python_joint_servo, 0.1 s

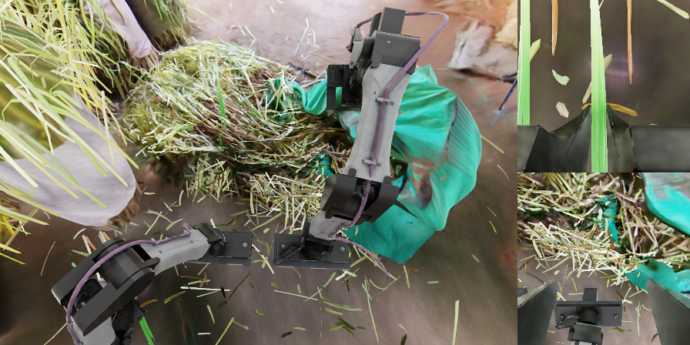R joints -12 86 111 -87 -6 -11, 279 -195 434, 47 0 -88, 0 -100 0, 87. L joints 141 122 59 -41 40 109, -168 387 55, 54 38 -75, 60 -80 3, 13. Camera -193 10 959, 48 2 -88, 4 -100 0
right.servo_j([-0.209, 1.503, 1.931, -1.514, -0.098, -0.189])
right.gripper.move(0.087)
left.servo_j([2.467, 2.134, 1.034, -0.711, 0.690, 1.902])
left.gripper.move(0.013)

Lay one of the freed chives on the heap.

left.servo_j([2.467, 2.124, 1.031, -0.707, 0.699, 1.893])
left.gripper.move(0.012)
